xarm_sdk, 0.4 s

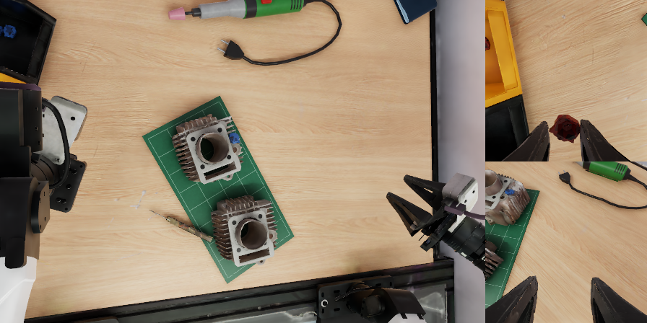R 255 -253 220, 60 48 -64, 63 -78 1, 41. L 309 290 143, 16 -6 -99, -34 -94 1, 22. Camera 306 207 714, 0 -33 -94, -2 -94 33
right.set_servo_cartesian([254.7, -252.9, 220.0, 178.8, -50.2, 40.1])
right.set_gripper_position(377)
left.set_servo_cartesian([308.9, 290.0, 142.6, 179.6, -9.7, -19.7])
left.set_gripper_position(204)

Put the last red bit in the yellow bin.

right.set_servo_cartesian([254.7, -252.8, 219.9, 178.9, -50.1, 40.0])
right.set_gripper_position(385)
left.set_servo_cartesian([346.2, 332.0, 149.0, 178.8, -10.6, -20.8])
left.set_gripper_position(166)
